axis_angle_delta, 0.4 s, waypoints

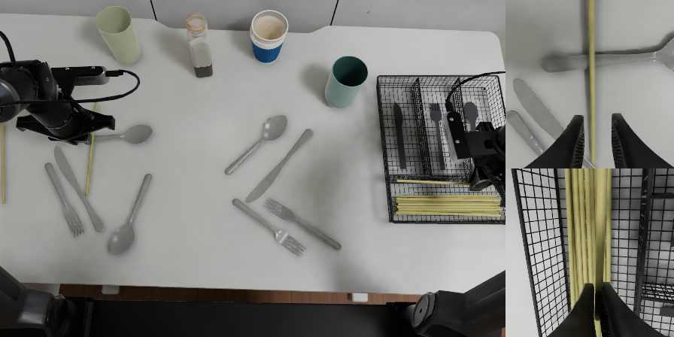R 250 -426 82, -23 2 -97, 97 -2 -23, 3. L 327 314 75, 4 -1 -100, 3 -100 1, 18. Camera -1 -1 845, 33 -1 -94, 1 -100 2

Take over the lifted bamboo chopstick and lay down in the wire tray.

right position: -0.3 -1.8 -0.1; rotation: -0.30 0.72 0.62 2.5; gripper: 0.0
left position: 0.2 0.3 -0.4; rotation: 0.94 -0.14 -0.31 0.9; gripper: 1.7
